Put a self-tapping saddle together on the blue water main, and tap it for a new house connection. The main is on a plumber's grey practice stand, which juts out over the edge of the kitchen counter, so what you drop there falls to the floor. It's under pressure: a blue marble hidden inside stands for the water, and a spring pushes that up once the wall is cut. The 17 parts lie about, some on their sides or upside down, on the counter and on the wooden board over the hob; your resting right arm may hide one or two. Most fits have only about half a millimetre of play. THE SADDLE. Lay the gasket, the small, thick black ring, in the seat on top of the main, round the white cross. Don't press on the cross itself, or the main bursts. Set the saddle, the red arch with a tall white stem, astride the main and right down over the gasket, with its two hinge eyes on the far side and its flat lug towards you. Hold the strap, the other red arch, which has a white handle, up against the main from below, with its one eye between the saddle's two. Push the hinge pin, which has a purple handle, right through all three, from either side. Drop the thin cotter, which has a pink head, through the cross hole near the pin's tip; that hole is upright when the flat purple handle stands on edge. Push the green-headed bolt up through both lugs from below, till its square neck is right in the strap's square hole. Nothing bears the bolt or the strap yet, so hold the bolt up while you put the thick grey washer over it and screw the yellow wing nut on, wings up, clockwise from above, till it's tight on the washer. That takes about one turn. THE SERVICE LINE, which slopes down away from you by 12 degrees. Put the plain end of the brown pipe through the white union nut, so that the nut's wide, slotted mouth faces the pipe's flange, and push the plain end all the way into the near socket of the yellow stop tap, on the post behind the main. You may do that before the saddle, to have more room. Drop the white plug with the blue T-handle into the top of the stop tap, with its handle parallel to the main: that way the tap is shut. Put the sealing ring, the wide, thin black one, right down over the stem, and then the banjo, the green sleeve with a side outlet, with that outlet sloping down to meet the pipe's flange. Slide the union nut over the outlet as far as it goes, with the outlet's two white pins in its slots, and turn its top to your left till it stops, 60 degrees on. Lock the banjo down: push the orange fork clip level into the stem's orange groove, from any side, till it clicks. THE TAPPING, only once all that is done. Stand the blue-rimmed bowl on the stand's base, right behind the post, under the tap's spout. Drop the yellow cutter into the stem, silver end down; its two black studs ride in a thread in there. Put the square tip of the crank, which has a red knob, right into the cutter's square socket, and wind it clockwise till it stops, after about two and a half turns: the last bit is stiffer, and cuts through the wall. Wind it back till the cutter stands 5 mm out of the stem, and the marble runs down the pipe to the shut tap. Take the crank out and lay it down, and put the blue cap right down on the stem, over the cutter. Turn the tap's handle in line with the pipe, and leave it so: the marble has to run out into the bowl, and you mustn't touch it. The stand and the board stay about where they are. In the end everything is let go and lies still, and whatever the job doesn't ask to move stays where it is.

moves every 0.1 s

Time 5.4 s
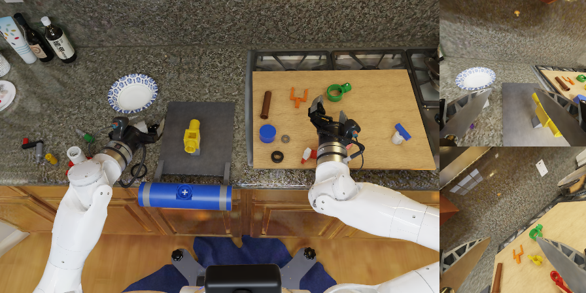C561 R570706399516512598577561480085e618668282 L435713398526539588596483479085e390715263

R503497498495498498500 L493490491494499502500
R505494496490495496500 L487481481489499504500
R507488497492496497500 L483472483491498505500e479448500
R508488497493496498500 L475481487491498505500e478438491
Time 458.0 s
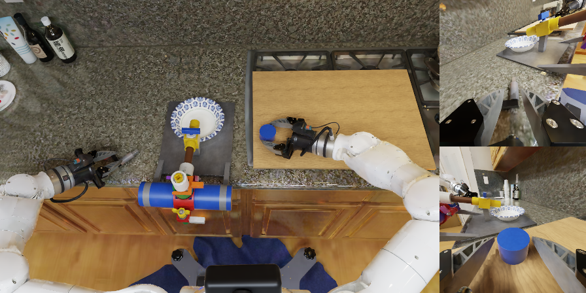C561 R524740397412526540542500591069e602671306 L402747382562549561561519423032e384671271

hold
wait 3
R500499500500500500460
R500499500500500500460
R500500500500500500460
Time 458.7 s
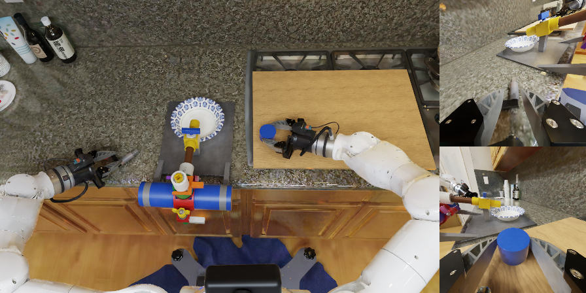C561 R524740397412526540542500591052e602671307 L402747382562549561561519423032e384671271

R500500500500500500460
R500500500500500500460
R500500500500500500460
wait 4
R499486500 L498477498
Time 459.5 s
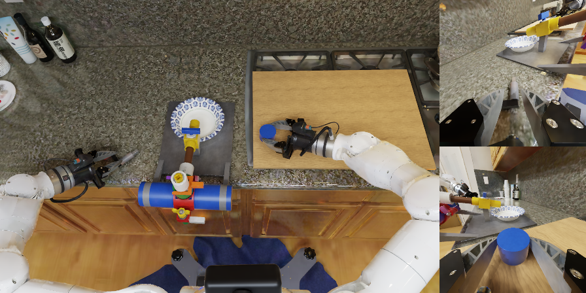C561 R523740397412527540542500591052e602670306 L402747381562550561561519423032e384671270

R499472500 L496453496
R494462495501499500490 L496438499
R489463489500498500490 L497440497e498496479
R479463481500496500490 L496443495e500492484
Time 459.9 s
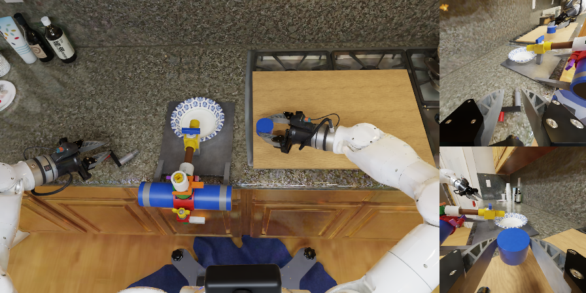C561 R519726394411527538540500592052e604663302 L400724379562550561561519423032e383668261

R473462476500495500490 L496441496
R474467477500495500490 L497464498
R478472480500495500490 L498488500
R480476482500496500490
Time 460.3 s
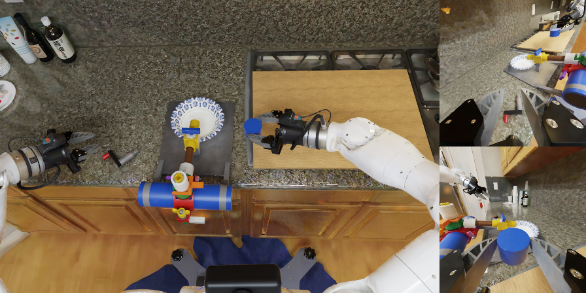C561 R510714385409527532533500594052e605656297 L399713379562549561561519423032e383665259

R478475482501496501490
R477475481501496501490
R479477481500496500490
R477478481500496500490
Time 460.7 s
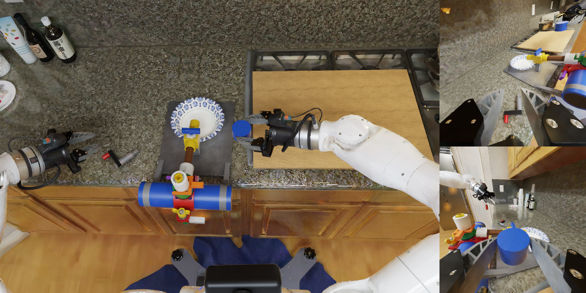C561 R501705378407526527528500596052e605652295 L399712379562549561561519423032e383665259

R476480480500496500490
R475482479500496500490
R474484478500496500490
R473486477500496500490
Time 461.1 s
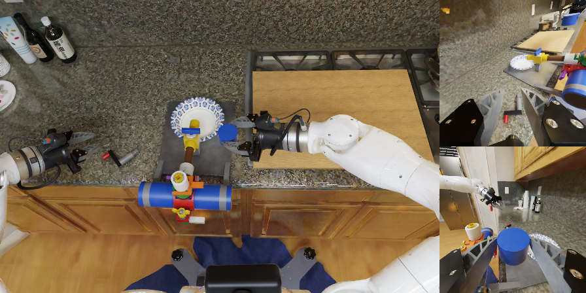C561 R491698370406526522523501597052e604648294 L399712379562549561561519423032e383665259

R473487477500495500490
R473489477500495500490
R472492476500496500490
R472494476500496499490
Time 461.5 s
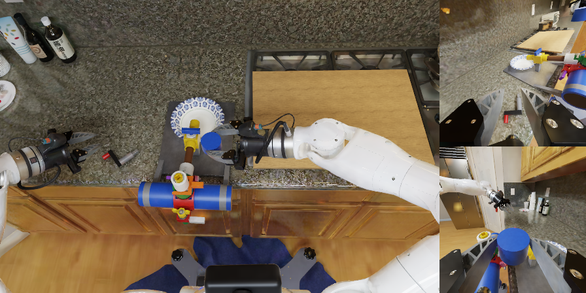C561 R480694361405526517518501598052e601645294 L399712379562549561561519423032e383665259

R472497475500496499490
R471499475501495500490
R472501475500495500490
R475504478500496500490
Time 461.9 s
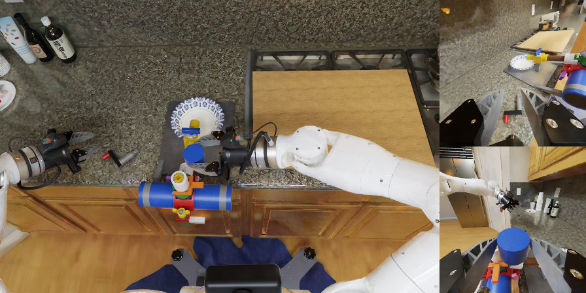C561 R470693352404526511512500599052e597643296 L399712379562549561561519423032e383665259

R479504481500497500490
R483505484500497500490
R486503487
R488503489500498499490
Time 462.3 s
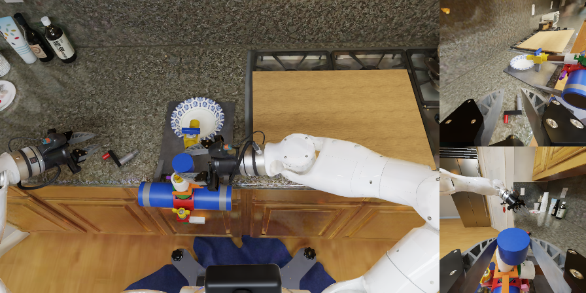C561 R463695346404526508509500600052e594642299 L399712379562549561561519423032e383665259

R491502491
R494504495
R496506496
R496506495
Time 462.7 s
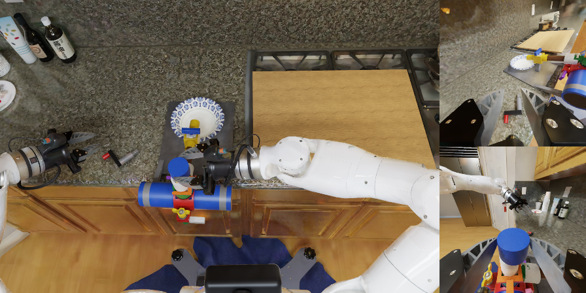C561 R461696344404527508508500600052e592641300 L399712379562549561561519423032e383665259

R496506495499499500490
R496506495
R497505497
R498502498
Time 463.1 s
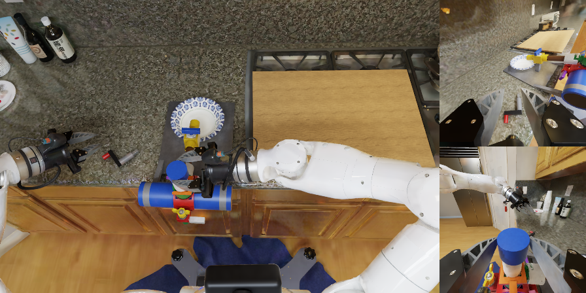C561 R460698343404527507507501600052e591642301 L399712379562549561561519423032e383665259

hold
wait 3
R499499499501499500490
R499498498
hold
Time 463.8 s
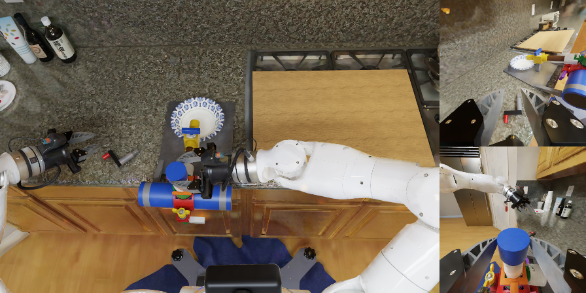C561 R459698342404527506507500600052e591642301 L399712379562549561561519423032e383665259

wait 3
R500502500
R500504500499499501490
R500506500
R501507501
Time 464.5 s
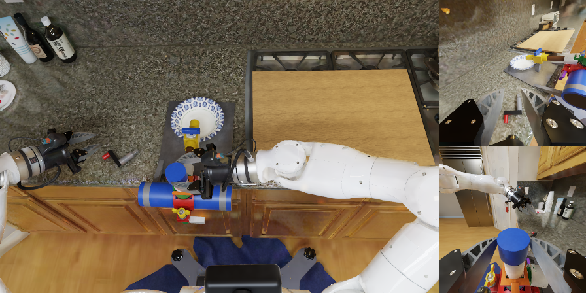C561 R459699342403525505505501600052e591643302 L399712379562549561561519423032e383665259

R501507501
R500508502
R500508501
R501508502
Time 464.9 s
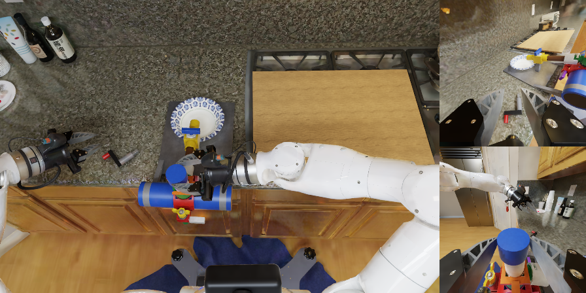C561 R459701342403525505505500600052e590643303 L399712379562549561561519423032e383665259

R501506502
R501505501
R501505501
R501505501
R501505501
R501505501
R501505501
R501505501
R501505501
R501505501
R501505501
R501505501
R502505501
R501503501
R501501502
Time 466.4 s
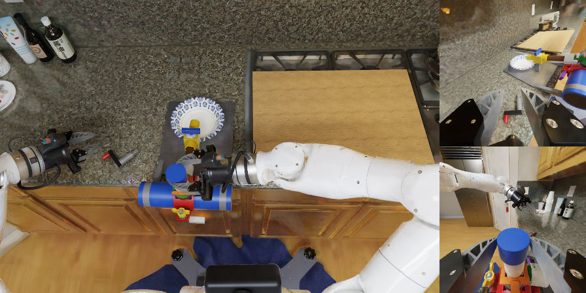C561 R459701342403525505505500600052e590643303 L399712379562549561561519423032e383665259

R501501502
R502502502
R502501501
R503501500
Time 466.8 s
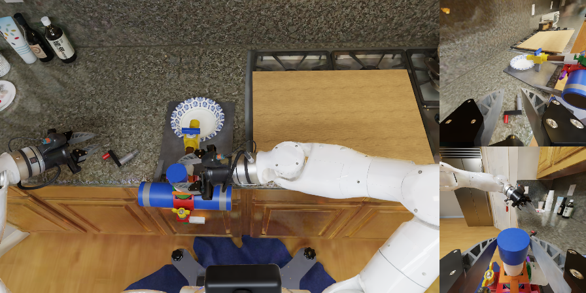C561 R459701343403526505505501600052e590643303 L399712379562549561561519423032e383665259

R502500498
R501499497
R499500498
R498500498
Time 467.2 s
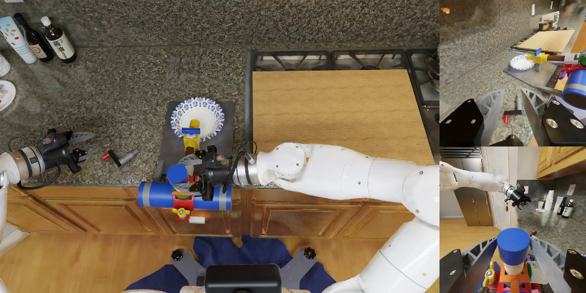C561 R459701342404526505506501600052e591643303 L399712379562549561561519423032e383665259

R498500500
R497500501
R499499502
R501499502
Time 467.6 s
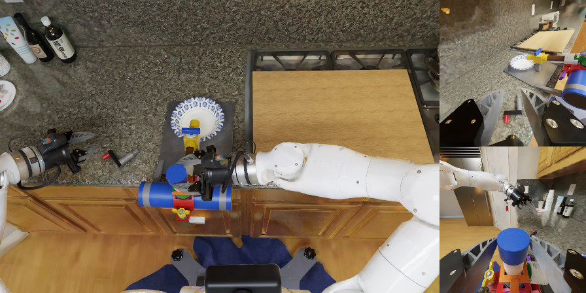C561 R459702342404526505505501600052e590643303 L399712379562549561561519423032e383665259

R502499502
R503499501
R503499500
R502499498
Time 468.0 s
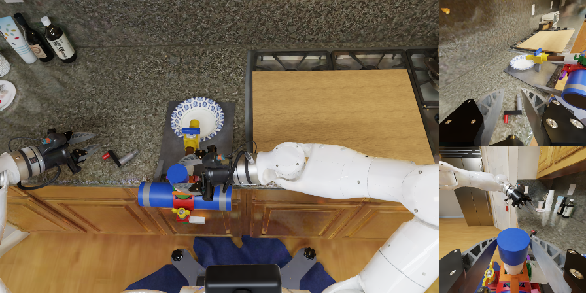C561 R459702342404526505506501600052e590643303 L399712379562549561561519423033e383665259

R500500499
R498502500
R498502500
R500501500
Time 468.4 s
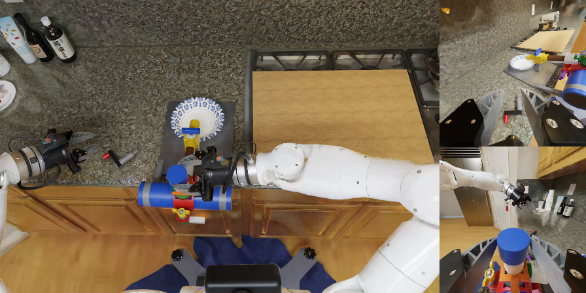C561 R459702342404526505506501600052e590644303 L399712379562549561561519423033e383665259

hold
hold
R500502501
R500505501
R500507500
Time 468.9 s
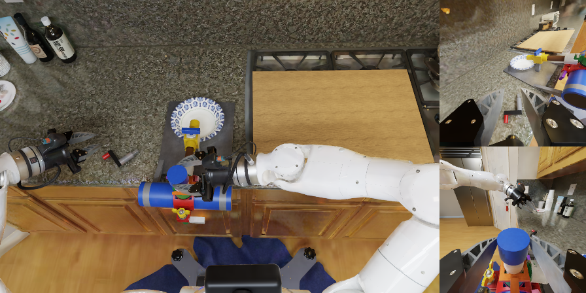C561 R459703342403526505505501600052e590644304 L399712379562549561561519423033e383665259

R500508500
R500505500
R500502500
hold
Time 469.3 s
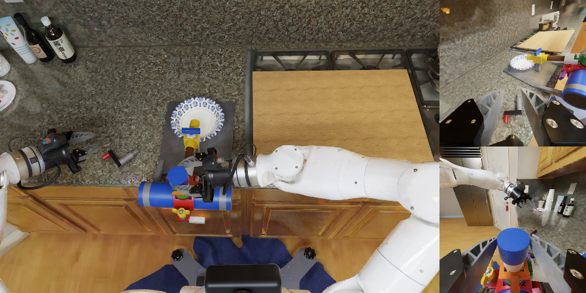C561 R459705342403526505506501600052e590645304 L399712379562549561561519423033e383665259

hold
hold
R500501500500500500514
R500501500500500500510
R500501500500500500509
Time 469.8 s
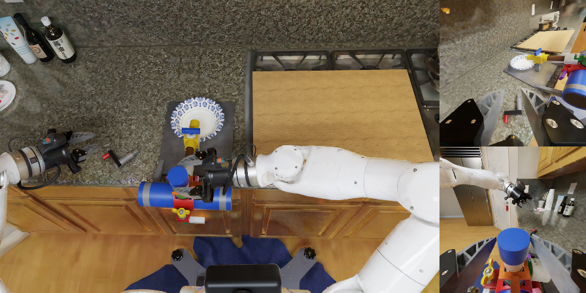C561 R459705342403526505505501600062e590644304 L399712379562549561561519423033e383665259

hold
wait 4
R500494500
R500488500
R500475500
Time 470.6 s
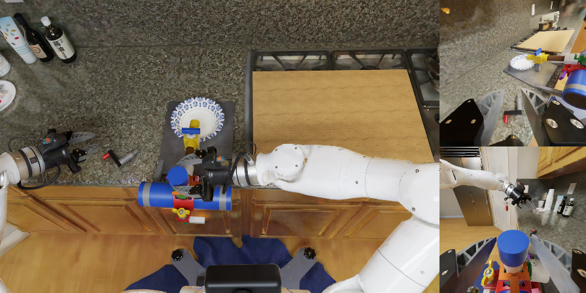C561 R459702342404526505506501600062e590644303 L399712379562549561561519423033e383665259

R500466499
R500475500
R500489500
R500498500
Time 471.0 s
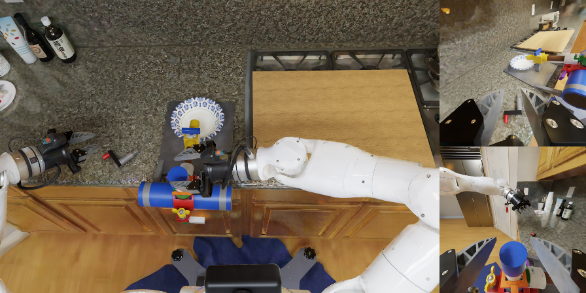C561 R459695342404526505506501600062e591641300 L399712379562549561561519423033e383665259

R500498500
R500498499
R500498499
R500498500
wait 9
R503495513499500498465
R507490527497500496465
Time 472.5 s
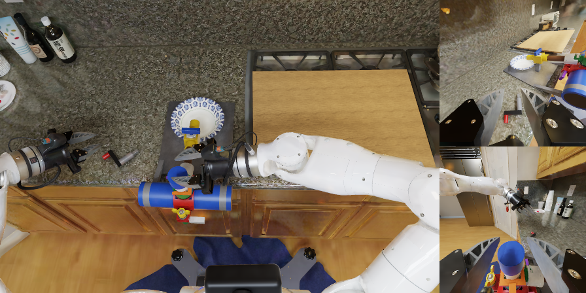C561 R460694345404528504505503600041e591641301 L399712379562549561561519423033e383665259

R508486535498501496478
R507492535498500496500
R507497535497500496500
R507501532497500496500
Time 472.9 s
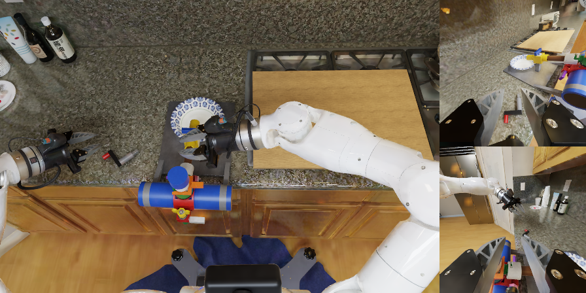C561 R463691359406534503505506600028e586641304 L399712379562549561561519423033e383665259

R506508531497500496500
R506516532496500496500
R506519530496500496500
R507523528497500496500
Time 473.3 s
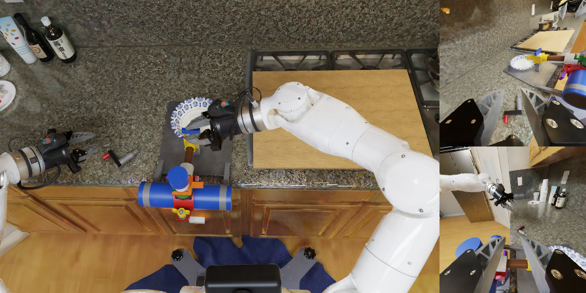C561 R466695371408538501505511599028e580644310 L399712379562549561561519423033e383665259

R506527526497500496500
R506529525496501495500
R505531523496500495500
R505531522497500496500
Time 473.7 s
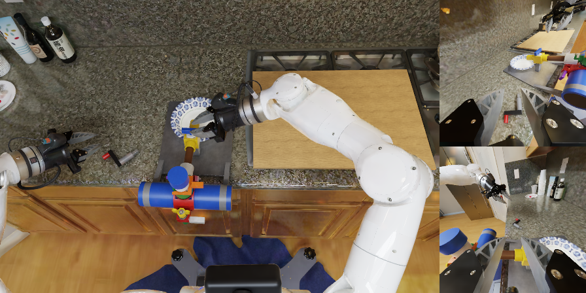C561 R468705381410543499506515599028e574650316 L399712379562549561561519423033e383665259

R505531519497500496500
R503521512498500497500
R501517509498500497500
R502517509498500497500
